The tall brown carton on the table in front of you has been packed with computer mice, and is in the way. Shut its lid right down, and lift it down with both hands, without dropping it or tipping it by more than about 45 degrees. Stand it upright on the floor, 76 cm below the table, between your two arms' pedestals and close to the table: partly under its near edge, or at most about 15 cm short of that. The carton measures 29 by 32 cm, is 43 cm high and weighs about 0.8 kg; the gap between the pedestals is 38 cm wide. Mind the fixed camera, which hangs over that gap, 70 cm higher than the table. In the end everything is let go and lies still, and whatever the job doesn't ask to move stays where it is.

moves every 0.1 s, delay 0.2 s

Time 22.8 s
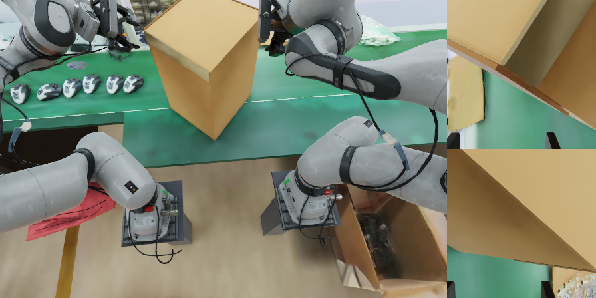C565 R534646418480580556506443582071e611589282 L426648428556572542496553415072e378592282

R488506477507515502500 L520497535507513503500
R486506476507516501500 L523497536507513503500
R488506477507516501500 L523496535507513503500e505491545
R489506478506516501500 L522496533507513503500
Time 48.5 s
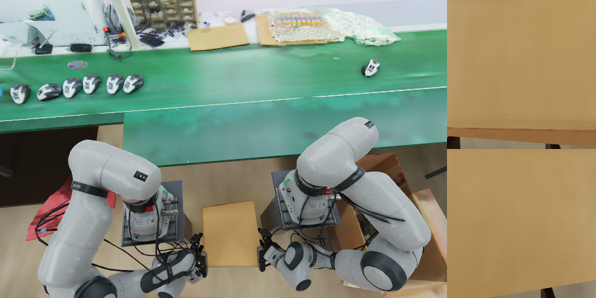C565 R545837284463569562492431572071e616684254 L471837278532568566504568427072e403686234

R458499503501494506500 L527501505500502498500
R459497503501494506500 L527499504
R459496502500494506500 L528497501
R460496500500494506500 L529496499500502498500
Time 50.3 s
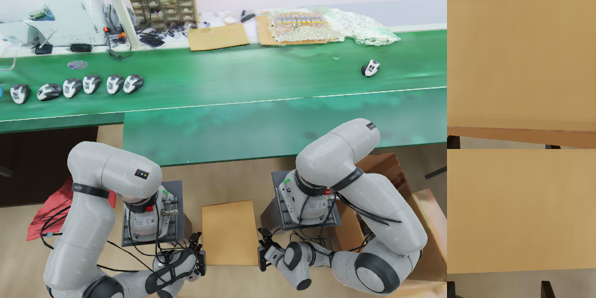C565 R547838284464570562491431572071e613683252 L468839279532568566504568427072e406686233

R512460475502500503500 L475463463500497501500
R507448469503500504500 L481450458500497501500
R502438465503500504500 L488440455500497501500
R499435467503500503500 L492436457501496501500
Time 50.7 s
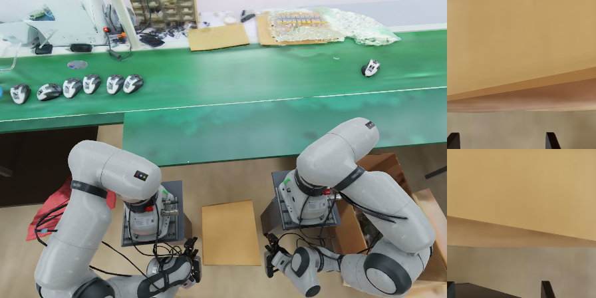C565 R554834276464571561490432573071e617678252 L463835271532569565503568427072e402680232

R498435471503500503500 L494435461501497502500
R498445482503500503500 L493445471501497502500e485452498
R497455490503500503500e519471508 L493455480501498503500e484462501
R496469500503500502500e518484509 L492470490501498503500
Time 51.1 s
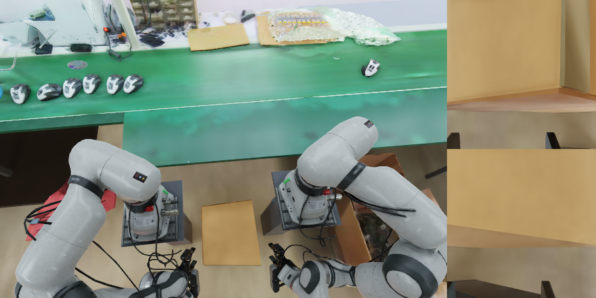C565 R556818262463571561491432573071e620664251 L464819257533568565505568427072e398667230

R495480505503499502500 L491482497501498504500
R496487508503499502500 L491489500501498504500
R496491508503499502500 L492492500500498504500
R495491507 L492493498500497504500
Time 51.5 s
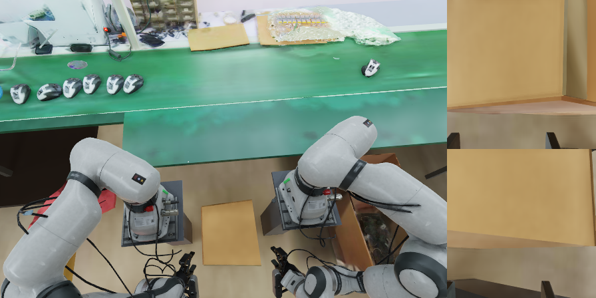C565 R556813260463570561492432573071e622659251 L464813255534567566506568427072e395662230

R495492505 L492493497500497505500
R495492505 L491493496500497505500
R495492505 L491493496500497505500
R495492505 L491493496500497504500
R495492505 L491493496500497504500
R495492505 L491493496500497504500
R496494504 L492493496500497504500
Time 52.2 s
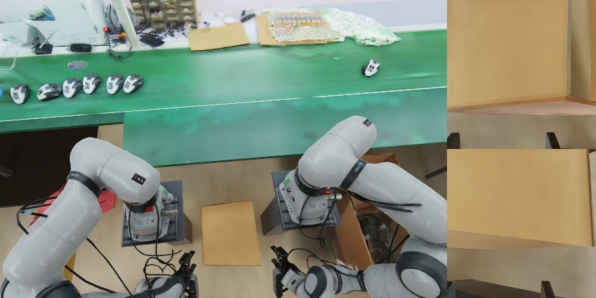C565 R556812261462569562492431572071e623659252 L464813255534567566506569427072e395662230

R497497502 L492493496500497504500
R498499502 L492494496500498504500
R498501501 L493495496500498504500
R498502501 L493495497500498504500
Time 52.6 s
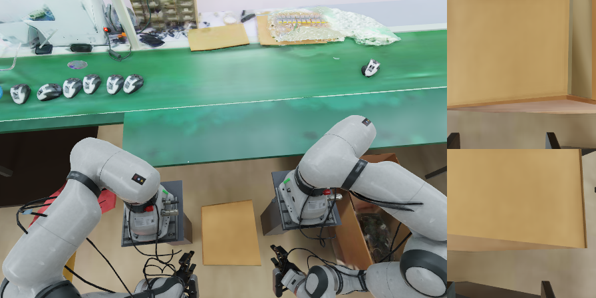C565 R556810262461568562492430571071e625659253 L463813255533567566506569428072e395661230

R497502500 L493495497500498504500
R497502500 L493495497499498504500
R498502500 L494495497499498503500
R498502500 L494495497500498503500
R498502500 L494495497500499503500
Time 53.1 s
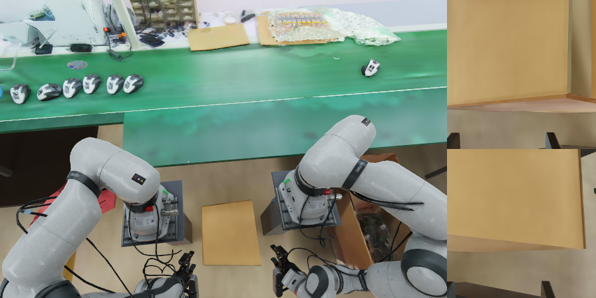C565 R555810262461568562492430571071e625659254 L463813255533567566506569427072e395661230

R498502500 L494495497500499503500
R498502500 L494495497500499503500
R499502501 L494495497500499503500
R499503501 L494495497500498503500
R500502500 L495495497500498503500
R500502500 L497496498
R500502499 L498497500
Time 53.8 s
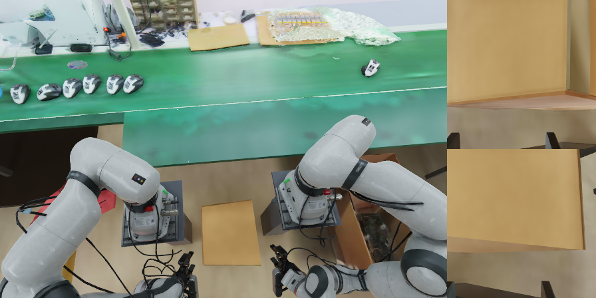C565 R555810262461568562493430571071e625659254 L462812254531568567505569428072e395661230

R500502499 L498498501
R500502499 L498498501
R500502499 L498499500
R500502499 L498499500
R500502499 L498499500
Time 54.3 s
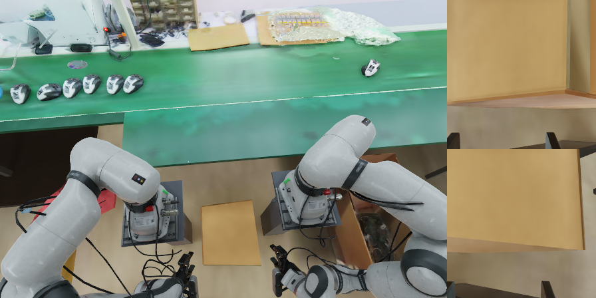C565 R555810262461568562493430571071e625659254 L462812254531568567505569428072e395660230

R500502499 L498499500
R500502499 L498499500
R501502499
R501502499
R501502499
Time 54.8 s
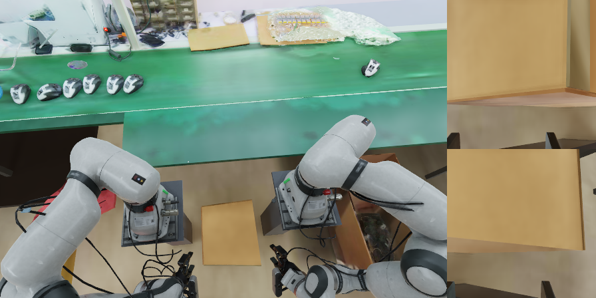C565 R555810262461568563493430571071e625659254 L462811254530568567505569428072e395660230

R501502499
R501502499
hold
hold
hold
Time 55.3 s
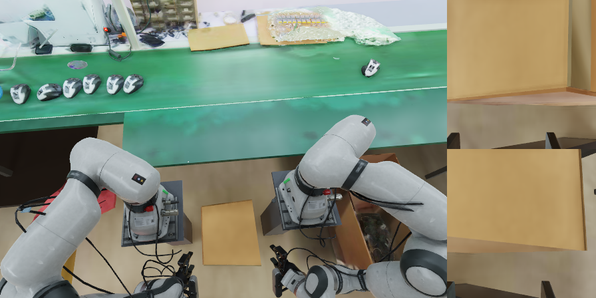C565 R555810262461568562492430571071e625660254 L462811254530568567505569428072e395659230

done
